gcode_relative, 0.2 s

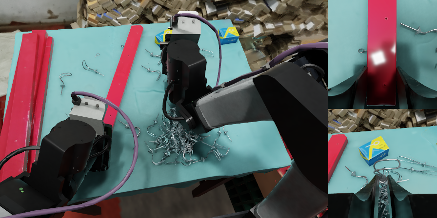R 445 -139 83, 97 -15 -18, -15 -99 4, 12. L 242 78 23, 73 -27 -62, -35 -94 0, 39. Camera 51 -3 549, 43 -14 -89, -17 -98 7

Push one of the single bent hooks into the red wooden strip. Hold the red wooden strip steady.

T1 G91 G1 X8.1 Y6.8 Z-4.6 A0.3 B-0.4 C-0.1 S0.0
T2 G91 G1 X0.0 Y0.0 Z0.0 A0.0 B0.0 C0.0 S34.3
